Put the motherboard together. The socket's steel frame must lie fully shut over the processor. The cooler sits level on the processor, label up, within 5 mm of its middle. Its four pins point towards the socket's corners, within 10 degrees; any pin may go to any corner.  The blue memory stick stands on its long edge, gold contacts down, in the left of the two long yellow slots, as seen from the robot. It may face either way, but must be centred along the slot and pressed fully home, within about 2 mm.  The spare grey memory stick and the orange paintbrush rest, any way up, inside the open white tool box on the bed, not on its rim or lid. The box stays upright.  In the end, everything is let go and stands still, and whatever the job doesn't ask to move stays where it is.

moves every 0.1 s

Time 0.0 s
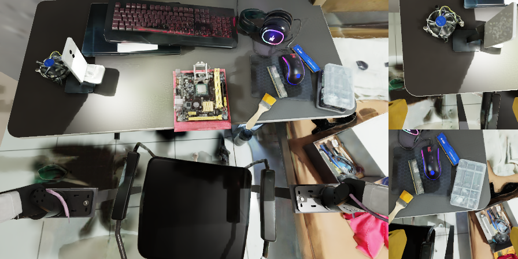C573 R610563309499588547600501500094 L387566303501589545600497503095

R500507506499498500500 L509501503500503499500
R500514512498496499500 L518503506501505499500
R500531528496490499488 L540507513501512498500
R499545542494486498488 L556511519502516496500
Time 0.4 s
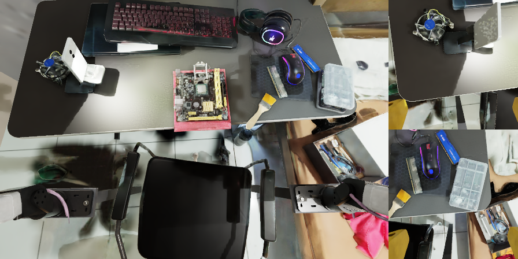C573 R610569312498590543600500503087 L396567306506589545600497493095

R498554552494482498484 L566513523502519496500
R496555557495479498491 L568516526503518495500
R496553558497478498486 L568519528503518495500
R496551558498477498490 L568521528504518494500
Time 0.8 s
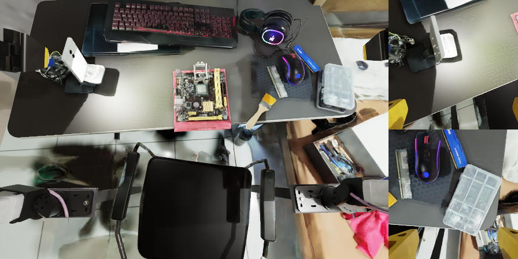C573 R611588328493594532598500521069 L418573312519588543595494470095

R495552557498477498486 L568523529504519493500
R494551557497477498491 L569524529505520493500
R494542554499479499488 L571525529505521493500
R495535549500481499493 L573525528505522492500
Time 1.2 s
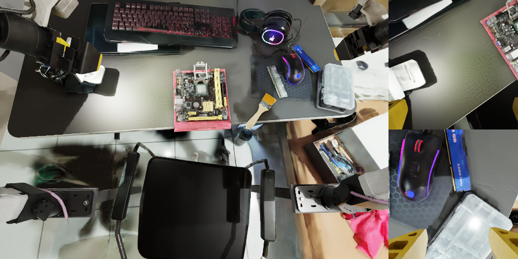C573 R610607344490597523592500539053 L439582320532587539587490451095

R495523534500485500494 L573525528505524492500
R494514524500488500500 L573526527506524492500
R493505513501492501500 L573525527506525492500
R493501506501494501500 L574521527508526492500
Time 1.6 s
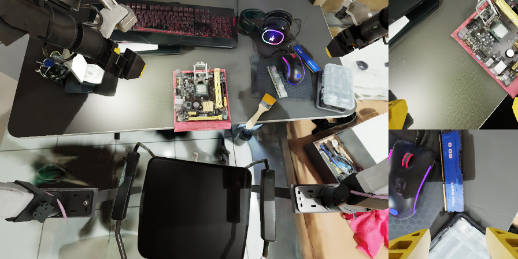C573 R611613352489597522588499547050 L460596327543585530573486433095

R493500502500496502500 L575519528509526491500
R493500501500497502500 L574521527509526491500
R493500501499498502500 L572525525507527491500
R493500501499498502500 L571528523507527491500
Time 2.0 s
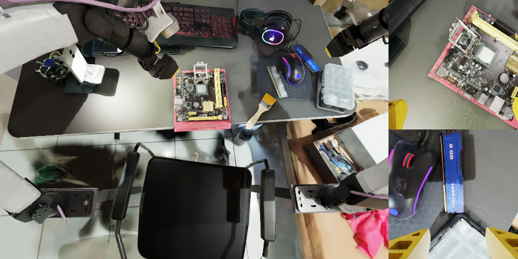C573 R610612352489597523587499549050 L482607336554581522555486417095

R494500501 L564525519506525491500
R496502499 L558522514505523492500
R498503498 L544513509504519493500
R499502497 L532507505503515494500
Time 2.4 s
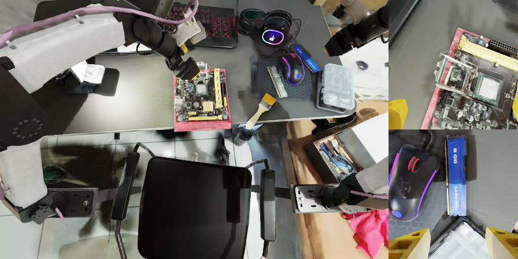C573 R609613352487597522587500550050 L498616342561578515538488408095

L517501499501510496500
L510499497500507498500
L506499495499505498500
L505501495499505499500
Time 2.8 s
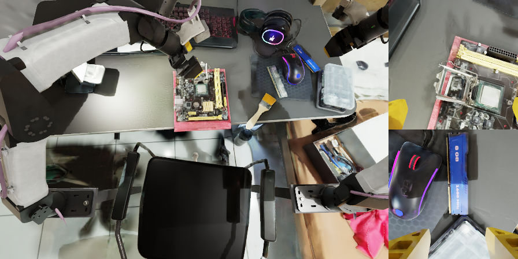C573 R609613352487597521587501550050 L500615343563576514534489407095

L505503494498504499500
L505503494498504499500
L504502495498503499500
L503501496
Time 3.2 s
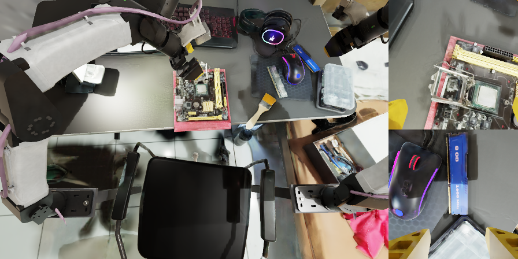C573 R609613352487597521587501550050 L501616342564576511531487406095

L501500498
hold
hold
hold
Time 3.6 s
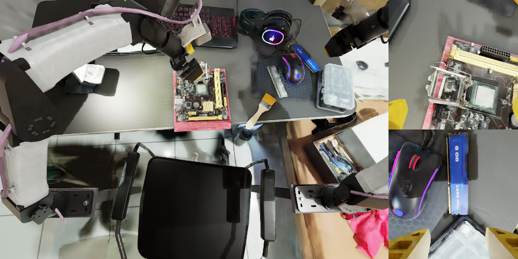C573 R609613352487597521587501550050 L501616341564576510530487406095

hold
R500508502 L510510502
R500515503 L521521503501501500500
R500520504 L525526504
R499534505 L520528502
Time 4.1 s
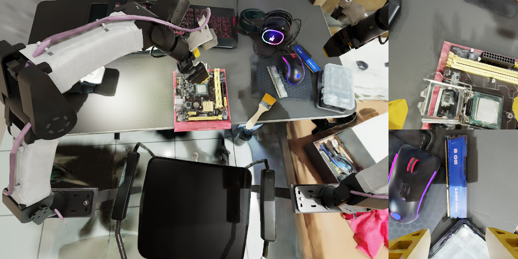C573 R609614353487597523587500550050 L507622341565576508527487405095

R499546506 L512523502
R498550507 L507515506502497499500
R499545507 L503518505501497500500
R500536508 L500527502500497501500
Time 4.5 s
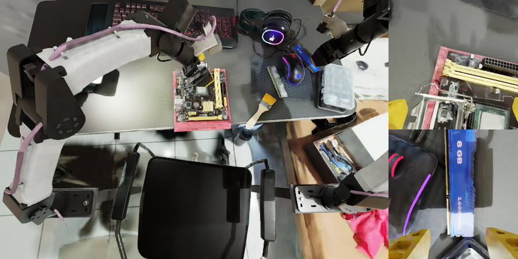C573 R608627354486597520586502551050 L510625341566575508526488404095

R501527507 L498521498499497502500
R501523505 L497511495499497502500
R501522502 L499496496500497501500
R500521500 L499487494500497501500
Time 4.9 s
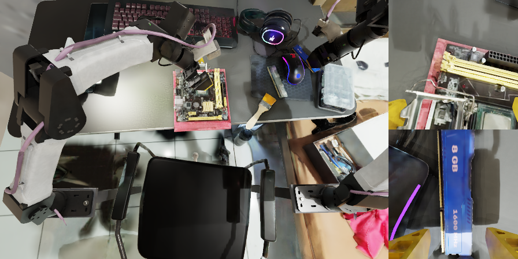C573 R608632356487597523586500551050 L510629340565575508527487405095

R500520498 L499481491
R500519497 L499476488
R500517497 L499472484
R501517497 L499471481
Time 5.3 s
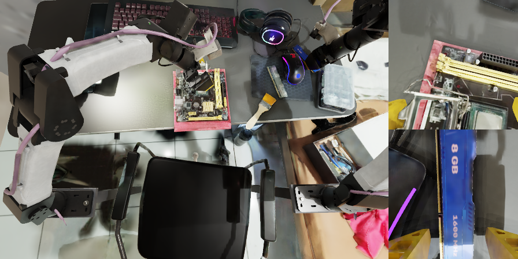C573 R608634357487596523586500551050 L510628339565576508527487405095

R501516496 L498474482
R501516496 L497477483
R500514495 L496484487500497500491
R500513495 L496488490501497500491
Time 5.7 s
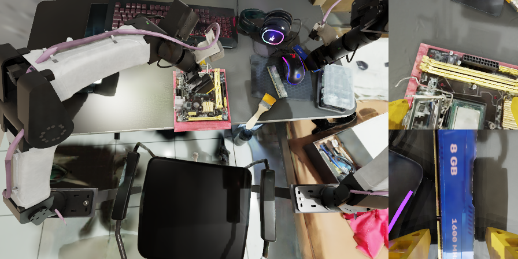C573 R608635357487596523586499551050 L511624333565576507526486405089

R500512495 L496492494501497500474
R500512495 L497492498502497499479
R501511495 L498489500503497499468
R501510495 L498489501504496498479
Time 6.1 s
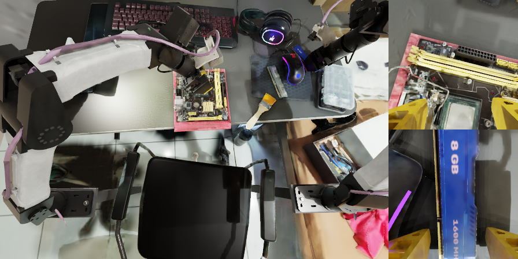C573 R608636357487596523586500551050 L510627331564577505526484405057

R501508496 L499490499504497498483
R501507496 L499490498504497498494
R501507496 L500488499505497498500
R501507496 L500486500505496498500
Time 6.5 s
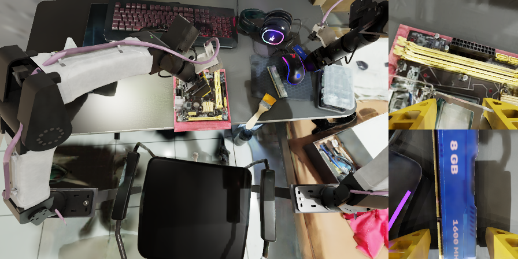C573 R608636357487596523587500550050 L510631329563577504526483405041

R501507496 L499483502505496498521
R501507496 L499481504505496498521
R501507496 L498478506505496497533
R501507496 L498477506505496498522
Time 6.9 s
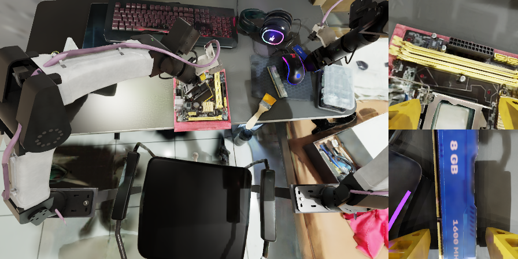C573 R608636357487596523587500550050 L510631328564577505526484405076

R501507496 L498473505505497498524
R501507496 L498470505504497498512
R501507496 L498468505504497498507
R501507496 L498466505504496498500
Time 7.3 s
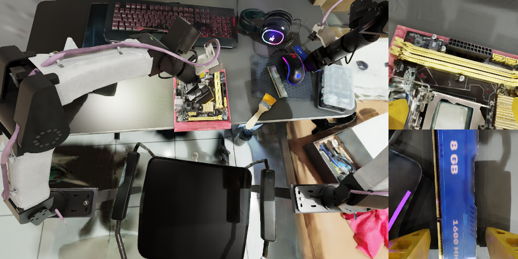C573 R608636357487596523587500550050 L510630328564577505527484405093

R501507496 L498464505505497498500
R501507496 L498463505505497498500
R501507496 L498464506505497498500
R501507496 L498468506504496498500
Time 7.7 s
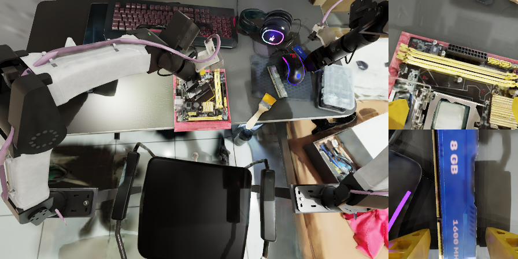C573 R608636357487596523587500550050 L510627328564577505527484405093

R501507496 L498472505504496499500
R501507496 L498475505504497499500
R501507496 L498475505504497499500
R501507496 L498476505504497498500
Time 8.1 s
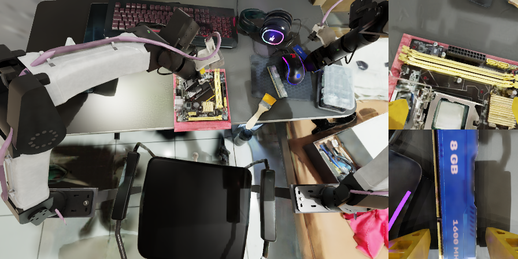C573 R608636357487596523587500550050 L510625328564577505527484405093

R501507496 L498477505504497498500
R501507496 L498479504504497498500
R501507496 L498486503503498499500
R501507496 L498497502
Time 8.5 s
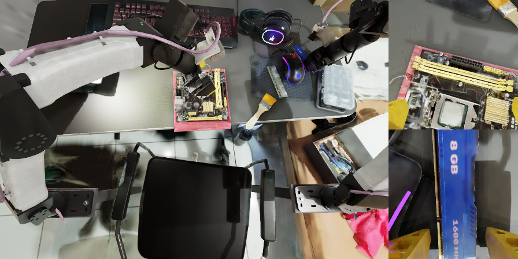C573 R608636357487596523587500550050 L510618329566575510528488405093

R501507496 L498506500
R501507496 L499509500
R501507496 L499509499
R501507496 L499508500
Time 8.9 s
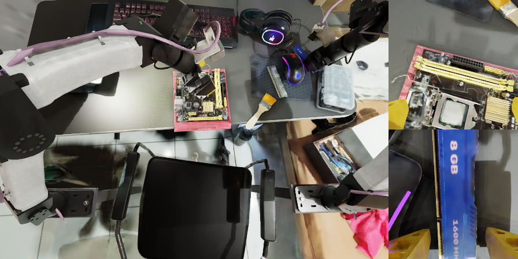C573 R608636357487596523587500550050 L510618330565575510529488405093

R501507496 L499508500
R501507496 L500506500
R501507496 L501505500
R501507496 L501505499
R501507496 L500505500
R501507496 L500505500
R501507496 L500505500
R501507496 L500505499
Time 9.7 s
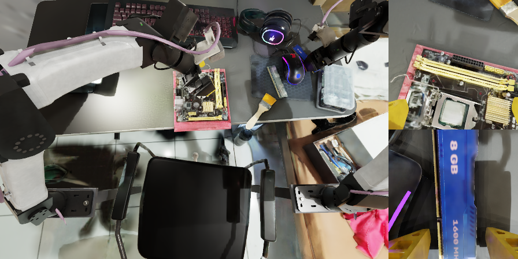C573 R608636357487596523587500550050 L510618330565575510529488405093

R501507496 L500505499
R501507496 L500503499
R501507496
R501507496
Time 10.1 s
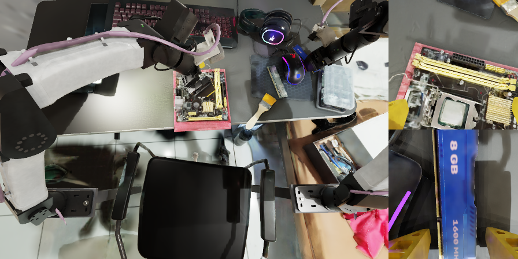C573 R608636357487596523587500550050 L510619329565576510529488405093

R501507496
R501507496
R501507496499500500476
R501507496499500500476
R503507497499500499486
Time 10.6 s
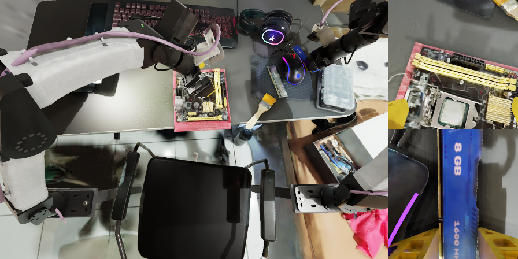C573 R606636356484596523586502551033 L510619329565576510529488405093

R505506497499501498493
R505507497499501498493
R505507497499501498493
R505500498
R505493500
R506475503
R506457506
R505441508
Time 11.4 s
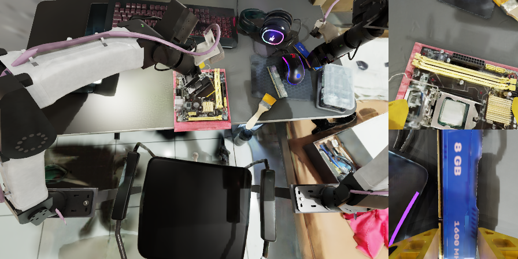C573 R607633357485596522587502550033 L510619329565576510529488405093

R503433506
R494442493497502499490
R487450483494505500490
R474463472492508500490
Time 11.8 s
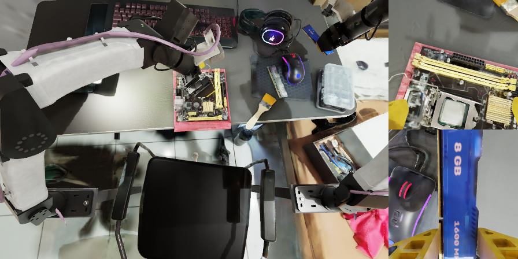C573 R606618360486596523587501549033 L510619329565576510529488405093

R467465468493511500490
R461466465496515499490
R459468463497517499490
R459472463498520498490 L501496497
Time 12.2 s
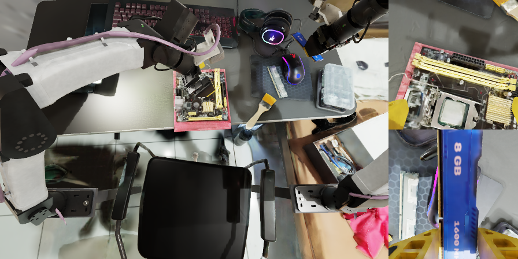C573 R591614349488598514592505539033 L510619329565576510529488405093

R460475466499521498490 L502492493
R461478466500522497490 L505482485507499502500
R461478467501522497490 L507471477515499504500
R461477467502523497490 L509460473529499507488
